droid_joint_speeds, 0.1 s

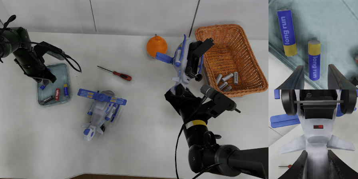R joints 46 105 -28 42 -56 30, 355 -115 163, 92 20 -32, -5 -77 -63, 16. L joints 7 130 -91 -1 55 34, 424 360 39, -3 0 -100, -42 -91 1, 25. Camera 16 0 761, 48 4 -88, 7 -100 0

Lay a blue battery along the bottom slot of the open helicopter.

[0.14, 0.01, 0.25, -0.21, 0.15, -0.72, 1.00, 0.00, 0.08, 0.03, 0.00, -0.11, 0.00, 0.75]
